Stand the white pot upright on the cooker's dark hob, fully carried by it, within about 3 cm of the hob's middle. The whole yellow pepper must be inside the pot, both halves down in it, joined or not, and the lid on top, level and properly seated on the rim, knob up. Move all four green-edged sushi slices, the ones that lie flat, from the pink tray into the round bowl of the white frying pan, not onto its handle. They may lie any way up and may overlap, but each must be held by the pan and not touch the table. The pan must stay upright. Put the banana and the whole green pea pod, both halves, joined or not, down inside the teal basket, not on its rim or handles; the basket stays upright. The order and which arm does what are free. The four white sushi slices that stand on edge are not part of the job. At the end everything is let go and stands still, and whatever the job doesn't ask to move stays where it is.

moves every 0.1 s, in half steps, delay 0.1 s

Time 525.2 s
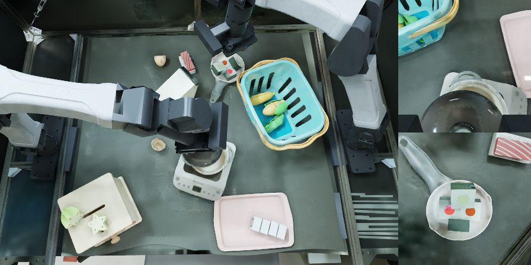C574 R526658364494600504450493586046 L498654289560580497490503401022

L516512482
L511514487
L507512489
L509514491
L507512489
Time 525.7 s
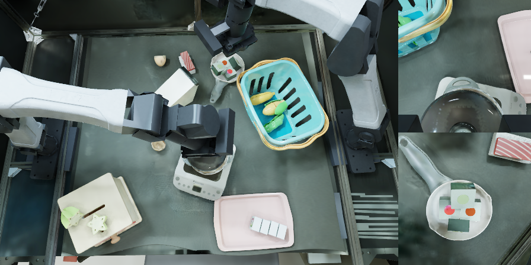C574 R526658364494600504450493586046 L501657287559580496490503401022

L505512490
L503512490
L503516492
L503520492
L499520492
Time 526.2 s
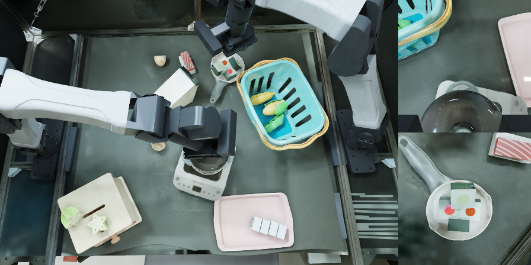C574 R526658364494600504450493586046 L502658286561579496490503401022

L495520491
L493516493
L493514493
L491516493
L491516493
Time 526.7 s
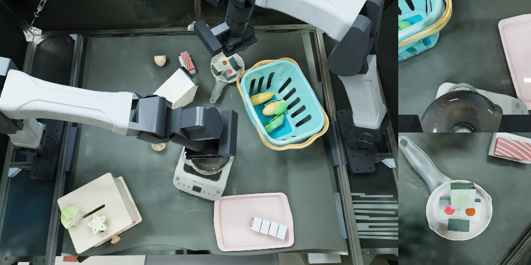C574 R526658364494600504450493586046 L503658286561579496490503401022

L491516493
L490514495
L494508499
L498504502
hold
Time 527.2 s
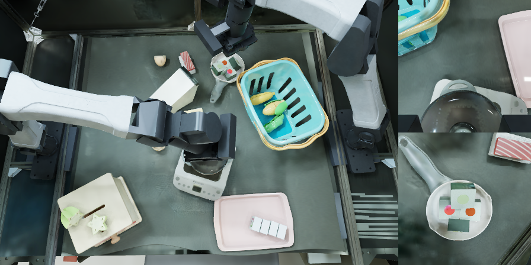C574 R526658364494600504450493586046 L502660285560580497491503400022

hold
L500500500500500500528
L500500500500500500528
L500500500500500500521
hold
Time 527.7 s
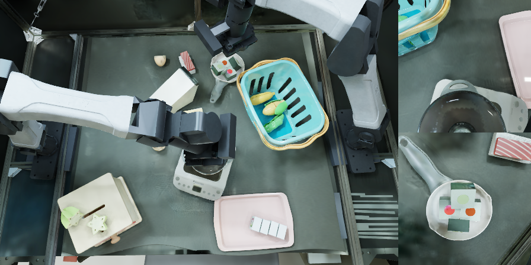C574 R526658364494600504450493586046 L502660285560580497491503400050

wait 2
L498490500
L498480500
L496458502
L494436501
L478418502
L457412504
L431414505
